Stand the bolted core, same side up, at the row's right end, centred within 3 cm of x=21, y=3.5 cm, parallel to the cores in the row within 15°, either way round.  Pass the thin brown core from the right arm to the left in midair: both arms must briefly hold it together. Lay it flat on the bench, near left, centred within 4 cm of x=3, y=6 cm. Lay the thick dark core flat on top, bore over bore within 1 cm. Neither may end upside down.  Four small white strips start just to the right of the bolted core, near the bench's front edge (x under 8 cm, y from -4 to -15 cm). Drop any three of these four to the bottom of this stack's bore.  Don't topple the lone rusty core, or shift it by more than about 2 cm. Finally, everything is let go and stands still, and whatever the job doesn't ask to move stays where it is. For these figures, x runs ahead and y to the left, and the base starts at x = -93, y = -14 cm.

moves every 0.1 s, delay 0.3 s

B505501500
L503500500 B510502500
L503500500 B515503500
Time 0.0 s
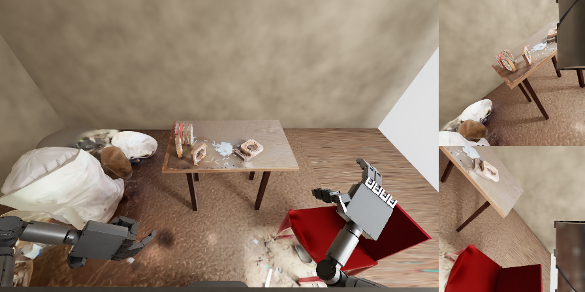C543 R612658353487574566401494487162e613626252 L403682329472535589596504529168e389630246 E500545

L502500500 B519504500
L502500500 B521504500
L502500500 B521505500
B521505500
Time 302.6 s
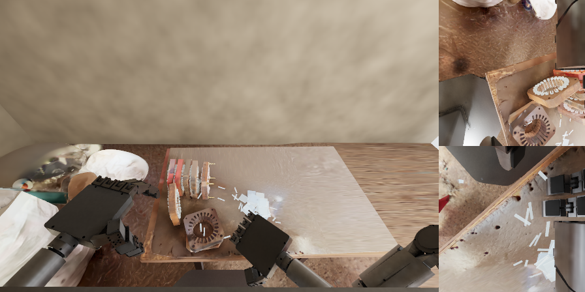C544 R535682301537593503501503400051e617604280 L444632305511599491462512591131e357607260 E500545

hold
hold
hold
hold
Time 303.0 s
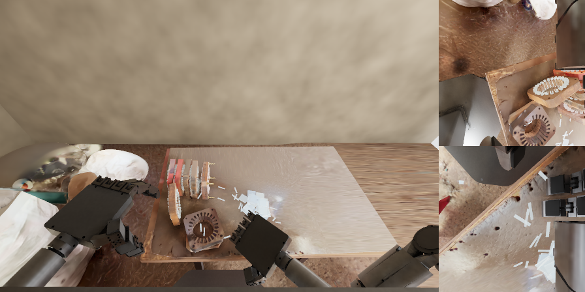C544 R535682301537593503500503400051e616604280 L444632305511599491462512591131e357607260 E500545

hold
R500500498
R501500497
R501500496
R500500496500501500500
R500500497
R500501497
R500501498
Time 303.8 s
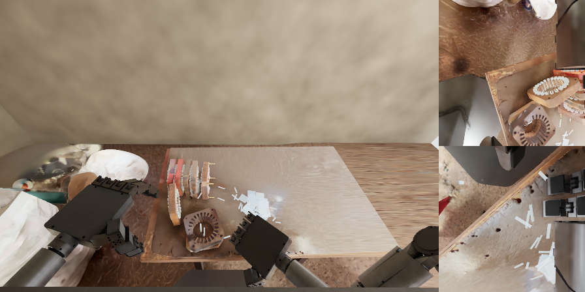C544 R535682300537593503500503400051e616604280 L444632305511599491462512591131e357607260 E500545

R501500498
R501500497
R500500497
R500500498
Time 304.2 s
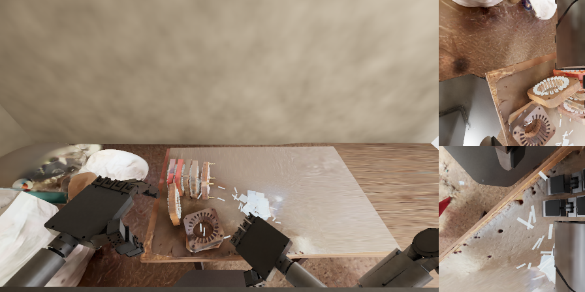C544 R535682299537593503499503400051e616605279 L444632305511599491462512591131e357607260 E500545

R501500498
R501500497
R500501497500501500500
R500501497
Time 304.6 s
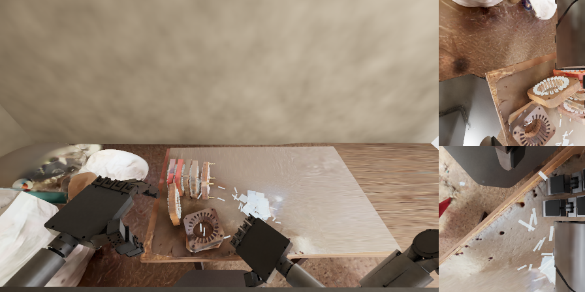C544 R535682298537593503499503400051e616606279 L444632305511599491462512591131e357607260 E500545

R500500497
hold
hold
hold
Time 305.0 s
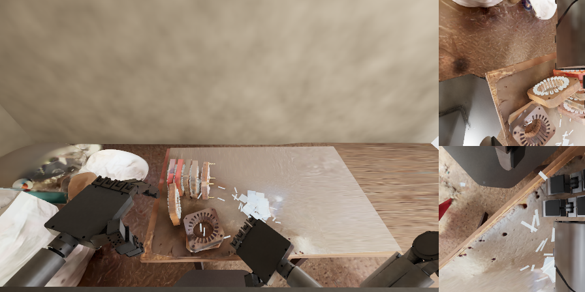C544 R535682297537593502498503400051e616606278 L444632305511599491462512591131e357607260 E500545

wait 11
R500498500
R500495501
R500491501
R500488500
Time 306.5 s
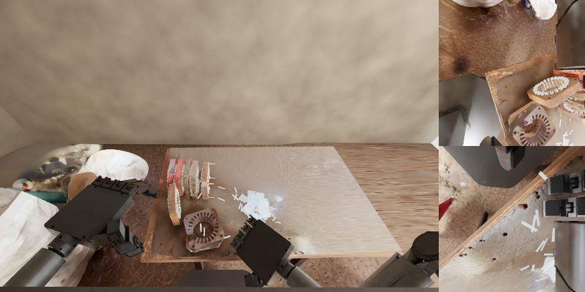C544 R535682297537593502498503400051e616606278 L444632305511599491462512591131e357607260 E500545

R497496503506498504500
R493504506512496507500
R494508507515495507507
R494508507515494508507
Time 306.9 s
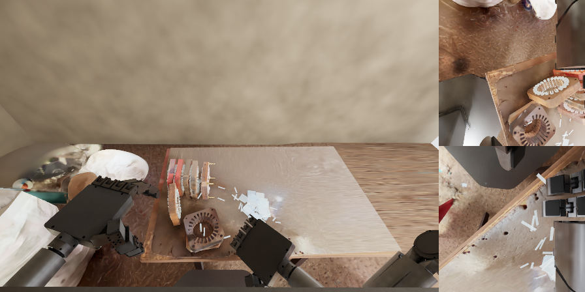C544 R534679296535594504499505400051e616606278 L444632305511599491462512591131e357607260 E500545

R494508504514494508505
R494506503515495507500
R494506500515495507500
R493507499514494508500
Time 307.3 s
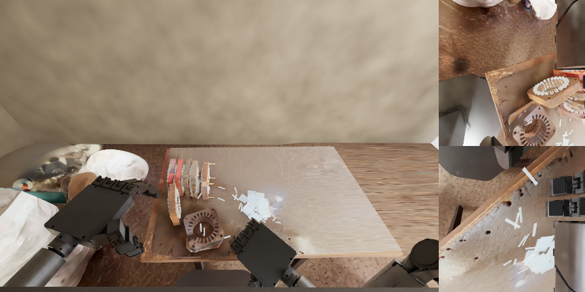C544 R532681300523594526504526403060e614610274 L444632305511599491462512591131e357607260 E500545

R494508498513495507507
R495507498513496506507
R496505497509496505500
R497505499504498502500
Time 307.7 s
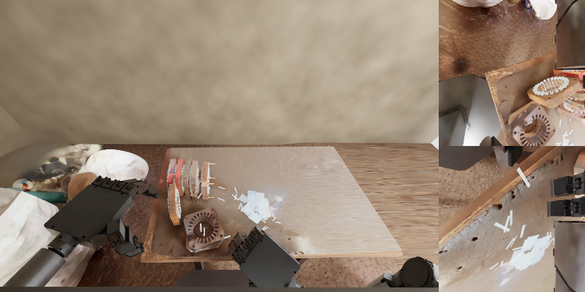C544 R530684301510588547507546412064e607616267 L444632305511599491462512591131e357607260 E500545

R499506501
R500505501
R500504501
R500503502
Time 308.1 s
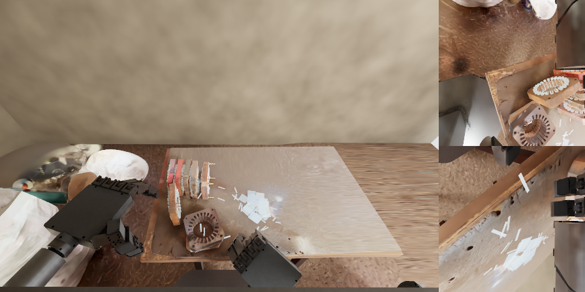C544 R528686300503583556508556417070e601621258 L444632305511599491462512591131e357607260 E500545

R500501503
R500500504
R500500504
R500501503
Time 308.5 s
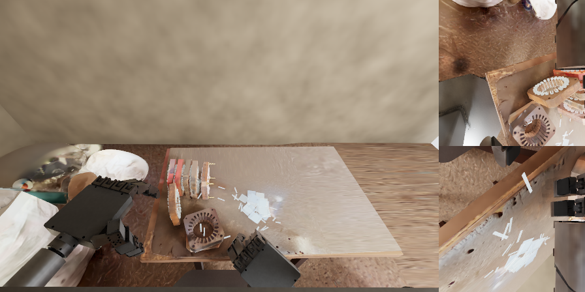C544 R528688301503583556508556417070e600621257 L444632305511599491462512591131e357607260 E500545

R500501503
R500500503
hold
R500500502500500500489
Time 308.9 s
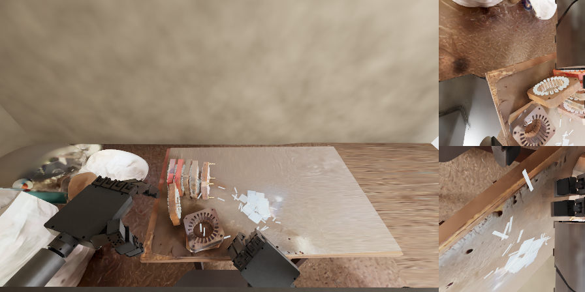C544 R528688302503583556508556417070e600621257 L444632305511599491462512591131e357607260 E500545

R500501502500500500489
R500501502500500500495
R500500503
R500500503
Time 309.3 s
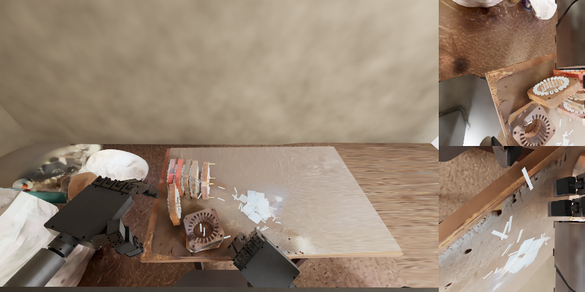C544 R528688303503583556508555417062e600621257 L444632305511599491462512591131e357607260 E500545

R500500502
R501500502
R501500502500500500487
R501500502500500500487
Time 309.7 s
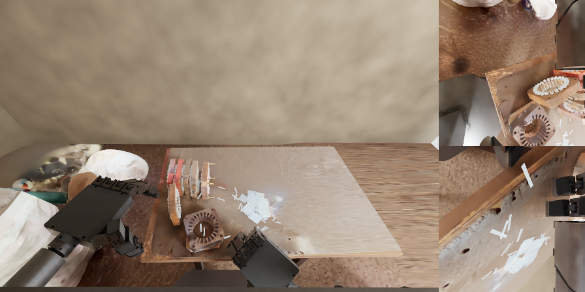C544 R528688303503583556508555417060e599621257 L444632305511599491462512591131e357607260 E500545

R500500501500500500494
hold
hold
hold
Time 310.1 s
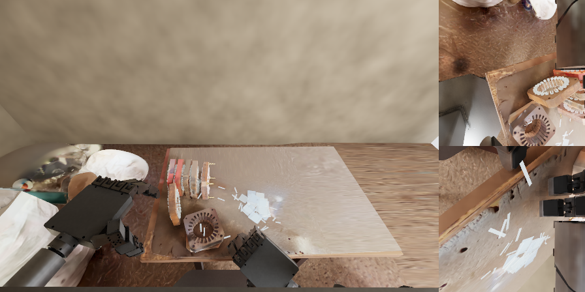C544 R528688304503583556508555417048e599621257 L444632305511599491462512591131e357607260 E500545

R500499501
R500498501
R500497501
R501497501
R501498500
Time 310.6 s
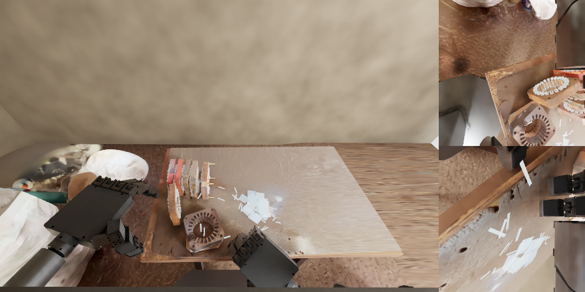C544 R528688304503583556508555417048e600621257 L444632305511599491462512591131e357607260 E500545

hold
hold
hold
R499498501
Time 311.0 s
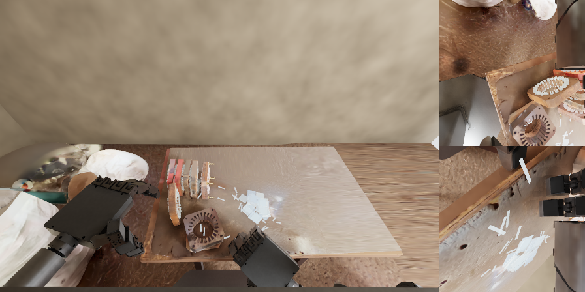C544 R529688304503583556508555417048e600621259 L444632305511599491462512591131e357607260 E500545

R498496501
R499495501
R500495500
R500497500500500500491
R501499500500500500491
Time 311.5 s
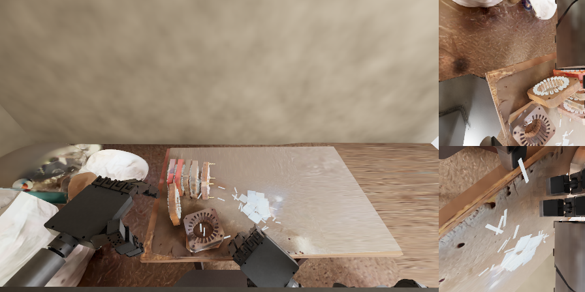C544 R528686305503583556508555417048e601620260 L444632305511599491462512591131e357607260 E500545

R501499499500500500488
R501498499500500500491
R501497500500500500490
R500497502500500500493
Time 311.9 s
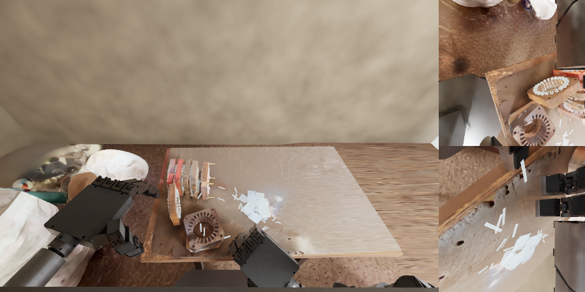C544 R528686304503583555508555417037e602619261 L444632305511599491462512591131e357607260 E500545

R500496503
R500496503
R500496504
R500497504
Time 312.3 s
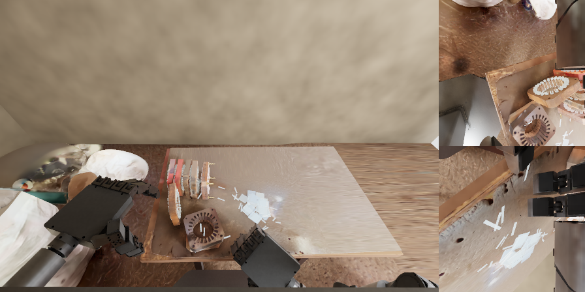C544 R528684305503583556508555417025e603619262 L444632305511599491462512591131e357607260 E500545

R500498503
hold
hold
hold
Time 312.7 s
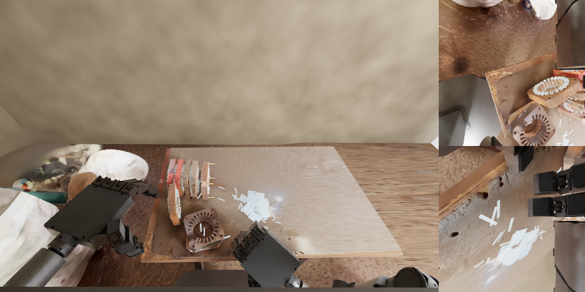C544 R529683306503583556508555417025e603618264 L444632305511599491462512591131e357607260 E500545

R500501500500500500494
R500502501500500500494
hold
hold
hold
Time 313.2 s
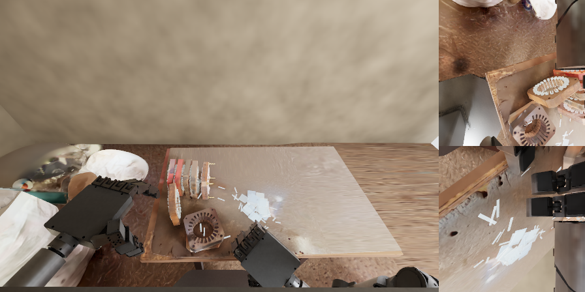C544 R529683307503583556508556417021e604618264 L444632305511599491462512591131e357607260 E500545

R500500500500500500491
R500500500500500500491
hold
hold
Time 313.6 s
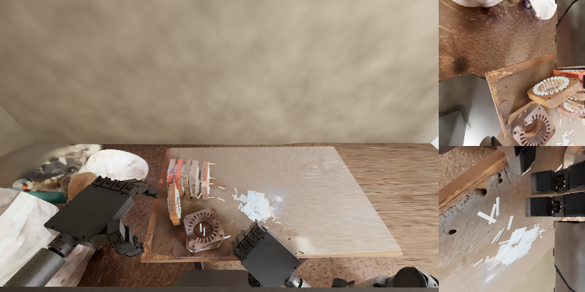C544 R529683307503583556508556417016e603618264 L444632305511599491462512591131e357607260 E500545

hold
hold
hold
hold
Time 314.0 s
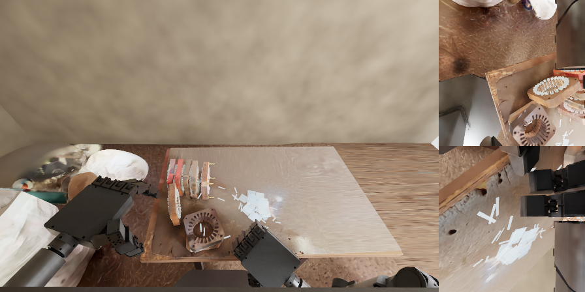C544 R529683307503583556508556417010e604618264 L444632305511599491462512591131e357607260 E500545

R500498500
R500495501
R500496501
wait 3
R500496500499501499500
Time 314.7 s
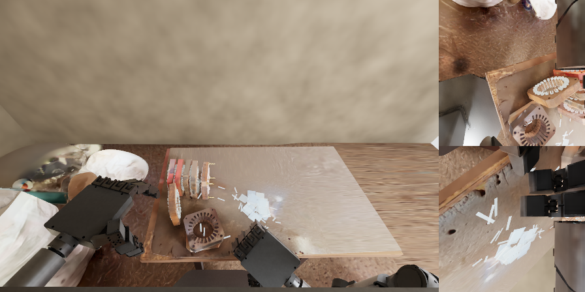C544 R528682307503583556508555417010e604617266 L444632305511599491462512591131e357607260 E500545

R500491501498501499500
R500484503493502499500
R500480504489503498500
R500476505488504499500
R500475506488504499500
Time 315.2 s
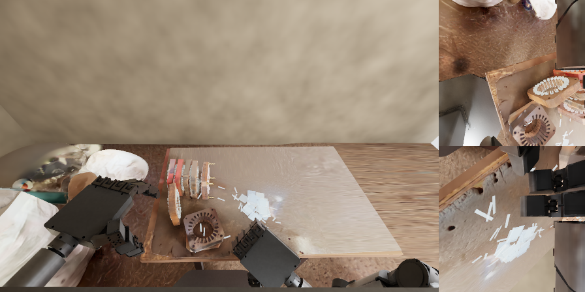C544 R528680307505585553508553415010e607615269 L444632305511599491462512591131e357607260 E500545

R500477506488504498500
R500479507488504498500
R500487504493502499500
R500495501
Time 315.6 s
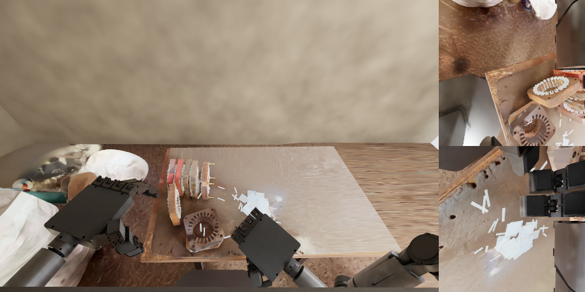C544 R528670309510592537504537407010e614607278 L444632305511599491462512591131e357607260 E500545

hold
hold
hold
R496501501500499501500e498501499
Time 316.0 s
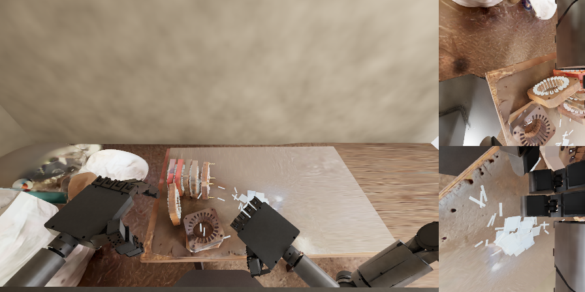C544 R528665311512595530502530405010e617602281 L444632305511599491462512591131e357607260 E500545

R484501503500497502500e493502499
R470501505500495503500e486504499
R458500507499494505500e479505499
R452500511498494505500e475505498
R450500514497494504500e472505497
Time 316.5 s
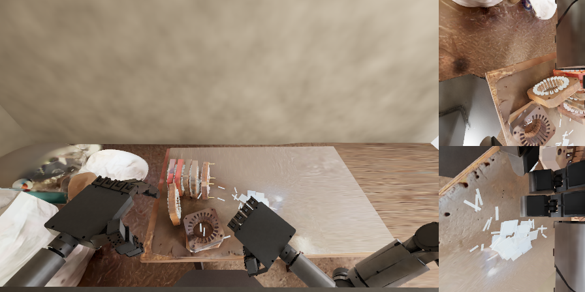C544 R524666311510595529504529404010e615603281 L444632305511599491462512591131e357607260 E500545

R452500517495496504500e471504495
R456500519493498504500e471504494
R463501519492500503500e472503493
R471502518491502502500e474502493
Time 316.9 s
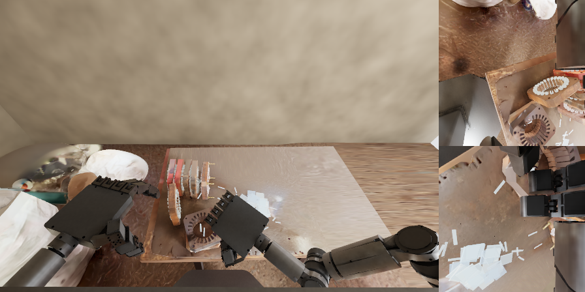C544 R504667317501597525511525404010e605605280 L444632305511599491462512591131e357607260 E500545

R478503514491503501500e478501493
R485503510492503501500e484501494
R492502506495502501500e490501496
R497500503e496500498
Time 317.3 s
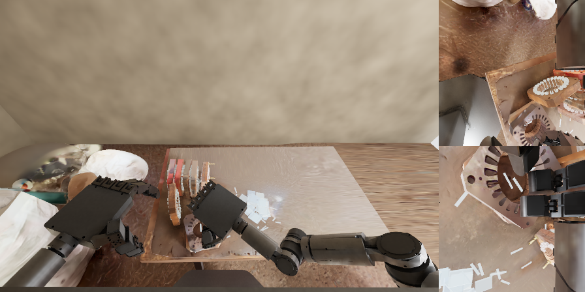C544 R490668325497599513509513401010e594606278 L444632305511599491462512591131e357607260 E500545

hold
hold
hold
hold
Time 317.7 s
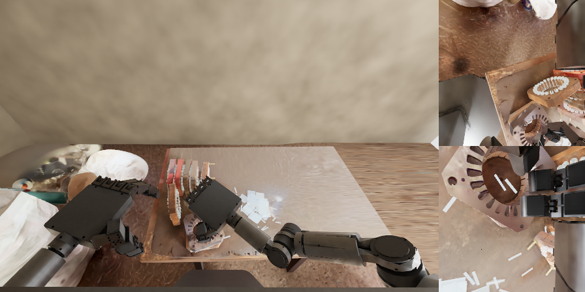C544 R487668327496600507507507400010e590606277 L444632305511599491462512591131e357607260 E500545

R501501499500500499523
R501501499500500499523
R500500499500500500508
hold
R504495499500500500506
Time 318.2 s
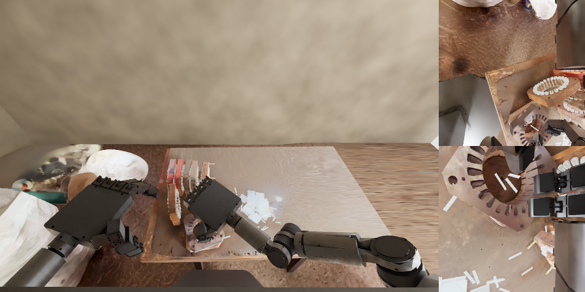C544 R487669327497600507507508401030e591606276 L444632305511599491462512591131e357607260 E500545

R508491498500500500507
R515482496499501501512
R521475494499501500509
R525471493
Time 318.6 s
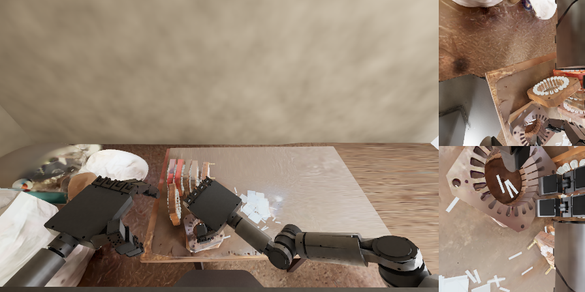C544 R488667326497600507507507401040e593607277 L444632305511599491462512591131e357607260 E500545

R527469492
R516482495
R504495499
hold
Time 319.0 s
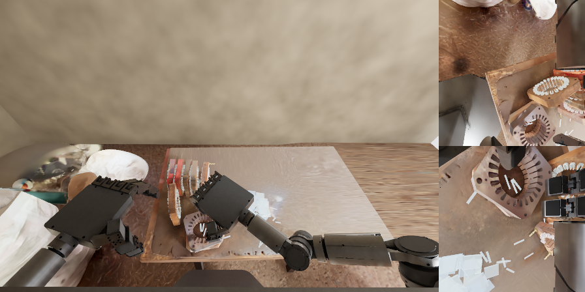C544 R497656323497600507507507401051e605607277 L444632305511599491462512591131e357607261 E500545

hold
hold
hold
hold
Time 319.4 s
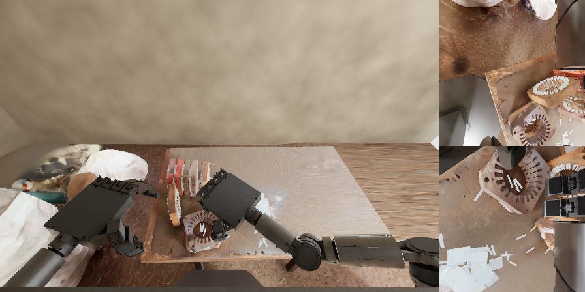C544 R500653322497600507506507400052e610607276 L444632305511599491462512591131e357607260 E500545

hold
hold
hold
hold
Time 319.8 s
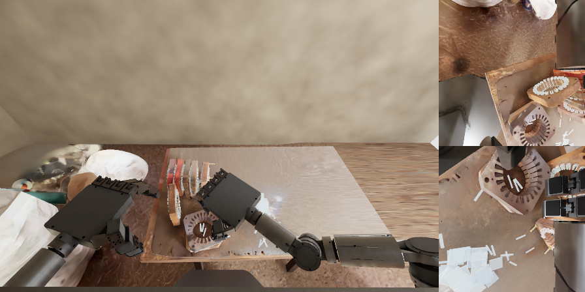C544 R500653322497600507506507400052e610607276 L444632305511599491462512591131e357607260 E500545

hold
hold
hold
hold
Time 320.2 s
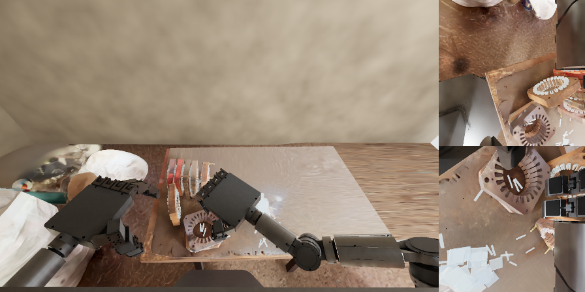C544 R500653322497600507506507400052e610607276 L444632305511599491462512591131e357607260 E500545

done
